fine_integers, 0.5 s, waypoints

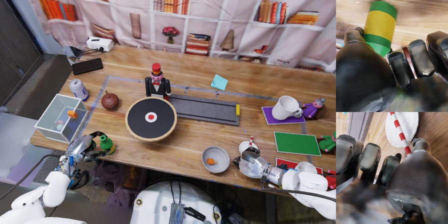R 397 -248 26, 42 -12 -90, -26 -97 0, 36, tips 42 -144 239, 43 -189 239, 36 -145 142, 59 -145 137, 72 -151 118. L 352 349 56, 37 -55 -75, 83 55 1, 49, tips -47 145 226, -48 207 224, -21 160 127, 2 159 126, 18 171 111. Camera 30 28 884, 54 9 -84, 16 -99 0
39682,-24814,2582,29768,-3905,6848,3597,4200,-14410,23936,4336,-18943,23858,3582,-14526,14209,5940,-14462,13672,7190,-15076,11825,35187,34869,5596,11709,21717,-4358,4907,-4740,14507,22611,-4792,20741,22386,-2081,15967,12670,187,15949,12641,1798,17141,11119

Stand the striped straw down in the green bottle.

39828,-24942,2016,29765,-4006,6805,3827,4209,-14438,23927,4345,-18903,23846,3583,-14525,14210,5940,-14462,13672,7190,-15076,11825,35086,35357,5202,11649,21920,-4323,223,-4735,14487,22613,-4786,20727,22385,-2080,15967,12671,187,15949,12641,1798,17142,11119
